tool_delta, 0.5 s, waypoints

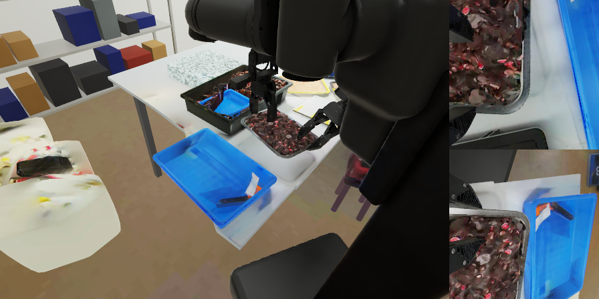R 265 541 637, -65 74 -17, -52 -26 82, 42. L 143 553 776, 6 99 -11, -53 13 84, 82. Camera 657, 0 67 74, 100 0 0

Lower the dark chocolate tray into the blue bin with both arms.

R642528621504503492497 L701510498502499491498
